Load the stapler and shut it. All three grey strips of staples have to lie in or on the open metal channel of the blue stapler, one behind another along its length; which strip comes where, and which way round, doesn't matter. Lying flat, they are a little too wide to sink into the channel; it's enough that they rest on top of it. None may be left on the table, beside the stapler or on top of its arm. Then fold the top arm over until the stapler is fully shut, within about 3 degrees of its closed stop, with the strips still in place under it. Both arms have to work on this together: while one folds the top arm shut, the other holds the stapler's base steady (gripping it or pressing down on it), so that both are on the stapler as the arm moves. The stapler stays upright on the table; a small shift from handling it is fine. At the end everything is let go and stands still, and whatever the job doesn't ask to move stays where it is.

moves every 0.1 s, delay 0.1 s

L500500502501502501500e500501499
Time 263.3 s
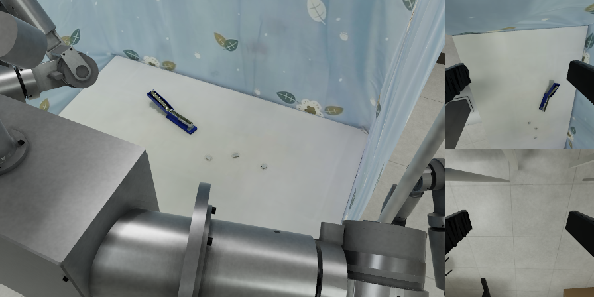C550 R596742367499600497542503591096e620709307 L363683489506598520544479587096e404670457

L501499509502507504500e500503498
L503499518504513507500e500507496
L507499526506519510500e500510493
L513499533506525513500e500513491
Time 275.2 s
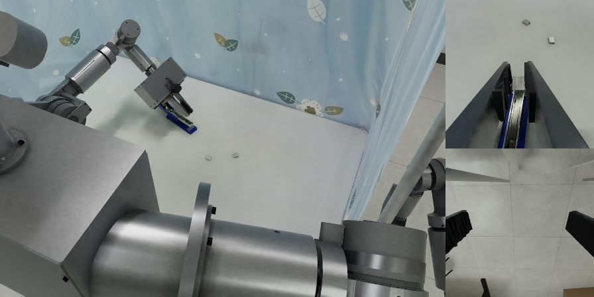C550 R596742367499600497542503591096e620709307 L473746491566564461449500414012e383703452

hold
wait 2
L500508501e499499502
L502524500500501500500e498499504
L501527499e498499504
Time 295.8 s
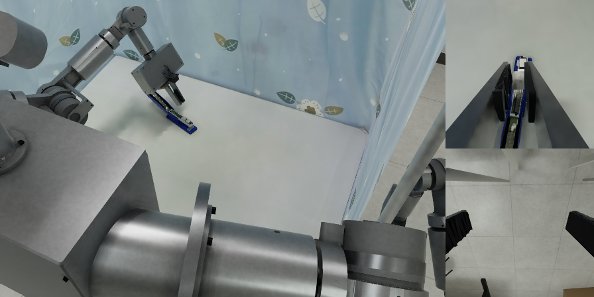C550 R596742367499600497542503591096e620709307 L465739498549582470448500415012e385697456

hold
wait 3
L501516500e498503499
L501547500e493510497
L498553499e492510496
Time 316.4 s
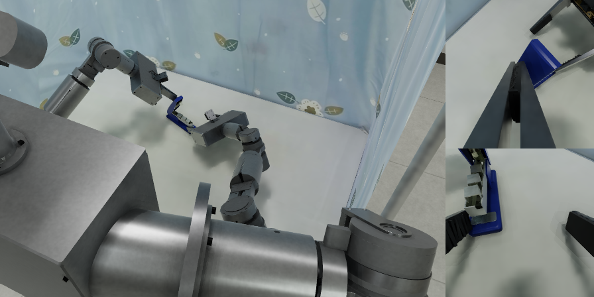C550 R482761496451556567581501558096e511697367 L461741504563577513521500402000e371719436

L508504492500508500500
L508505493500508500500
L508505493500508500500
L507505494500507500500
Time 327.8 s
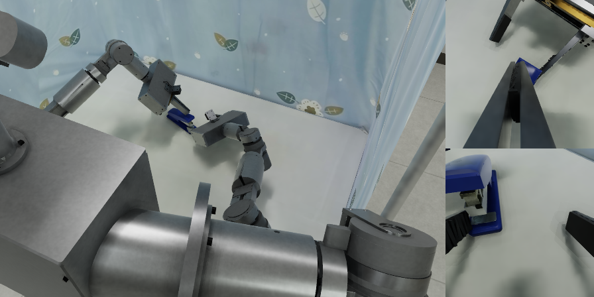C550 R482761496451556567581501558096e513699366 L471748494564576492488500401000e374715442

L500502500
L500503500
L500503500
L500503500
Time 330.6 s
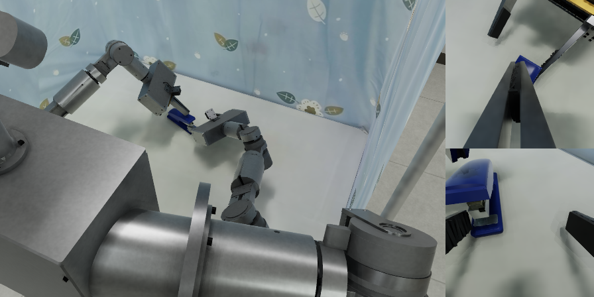C550 R483759495451556567581500559096e512699365 L471748494564577492487500401000e374715442

Re504503499
Re504503499
hold
hold
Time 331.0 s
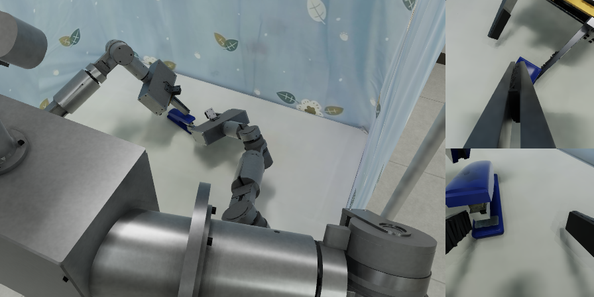C550 R483759495451556567581500559096e512700365 L471748494564576492488500401000e374715442

hold
R502498497 L498496500500500500540
R504497494 L497493500500500500540
R504498494 L497493501500499500539
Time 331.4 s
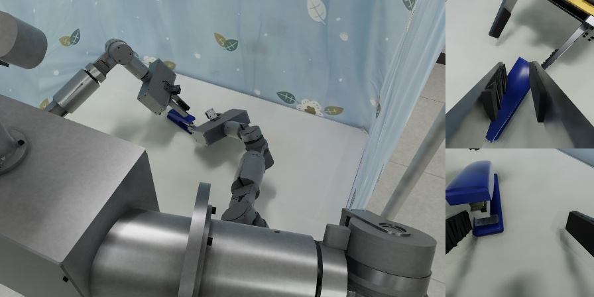C550 R484758494451556567581500559096e512701364 L470746494564577492487500401040e374715442

R504498495e504510493 L497494501500499500520
R503498495e506511493 L497495501
R504500495 L497495501
R503498496 L498495500
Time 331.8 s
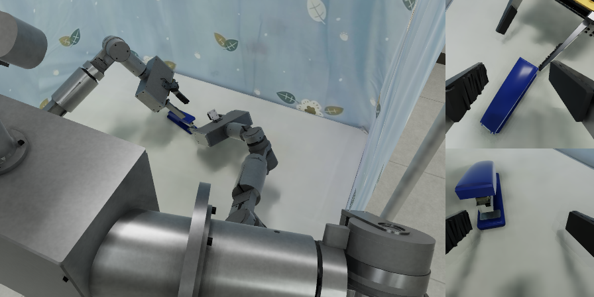C550 R485758492451556567581500559096e512703361 L469744494564577492488500401060e373715442

R502498496 L498496500
R501499496e507509495 L498496501
R501499497e510511495 L498496501
R503500497 L498497501
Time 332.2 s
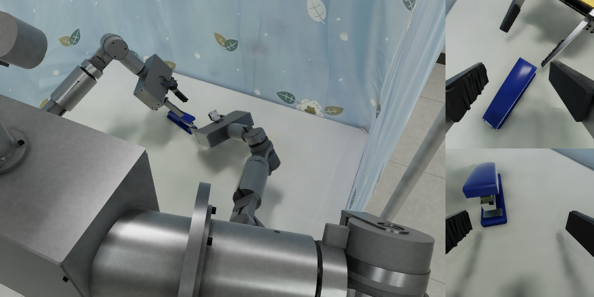C550 R486757491451556567581500559096e513705360 L468742494564577492488500401060e373715443

R502499497 L499498500
R501500498 L499497500
R501500498e508507497 L499497501
R501499498e510509496 L499498501
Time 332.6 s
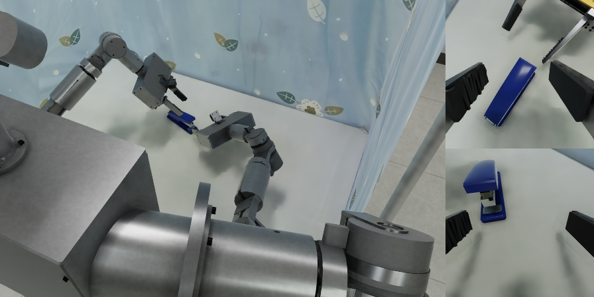C550 R487756490451556567581500559096e514707358 L468741495564577492488500401060e373715443

R502500498 L499498500
R501500498 L499498500
R500500498 L499498500
R500499498 L499498500
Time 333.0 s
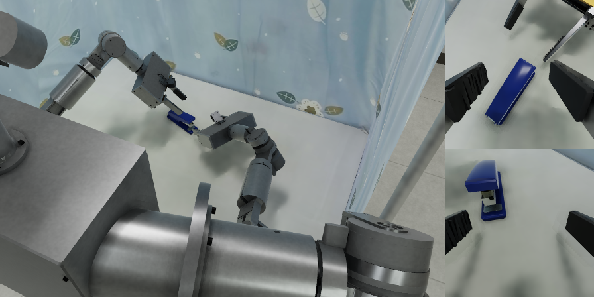C550 R488756489451556567581500559096e516709357 L468740495564577493488500401060e373715443

R500499498e509507497 L499498501
R501500498e511509497 L498498501
R502501497 L498498500
R501500497 L499498500
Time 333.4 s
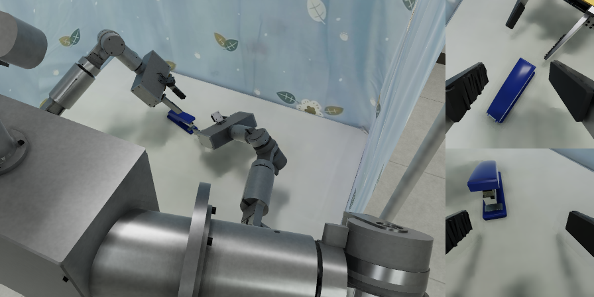C550 R488755488451556567581500559096e518711356 L467739495564577493488500401060e373715443

hold
hold
Re506503499
Re506503499
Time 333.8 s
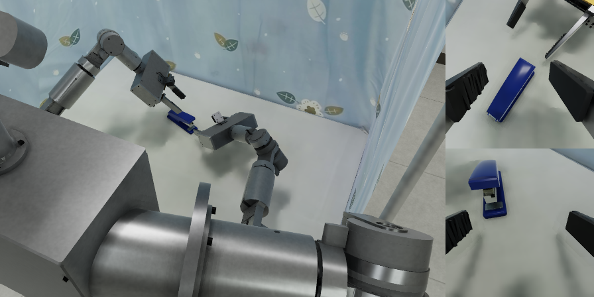C550 R488755488451556567581500559096e518712356 L467739495564577493488500401060e373715443

hold
hold
hold
hold
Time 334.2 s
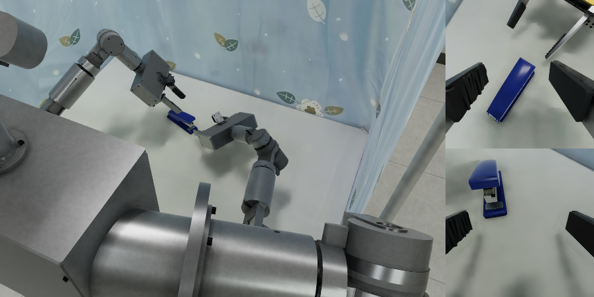C550 R488756488451556567581500559096e519712356 L467739495564577493488500401060e373715443

hold
hold
hold
hold
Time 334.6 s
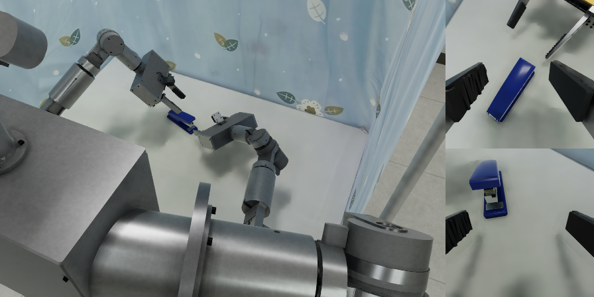C550 R488755488451556567581500559096e519712356 L467739495564577493488500401060e373715443

hold
hold
hold
hold
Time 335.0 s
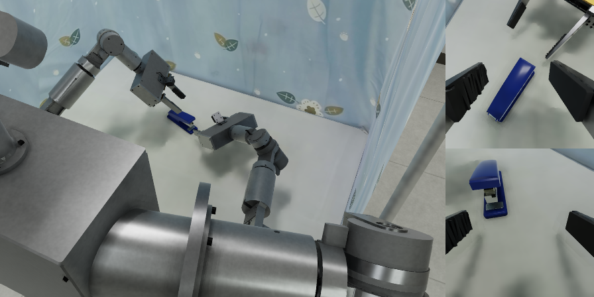C550 R488755488451556567581500559096e520712356 L467739495564577493488500401060e373715443

hold
hold
hold
hold
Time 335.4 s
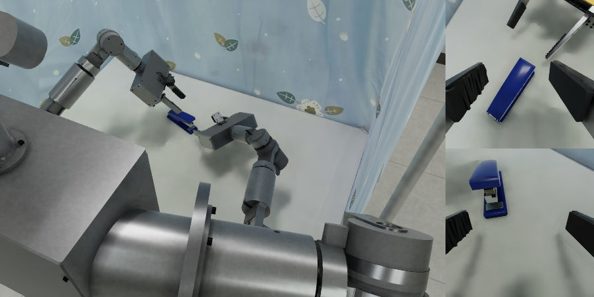C550 R488755488451556567581500559096e520712356 L467739495564577493488500401060e373715443

hold
hold
hold
hold
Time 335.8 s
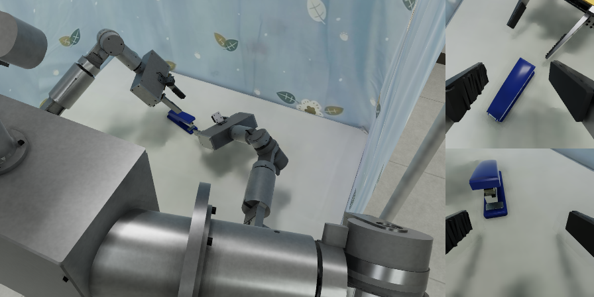C550 R488755488451556567581500559096e520712356 L467739495564577493488500401060e373715443

done
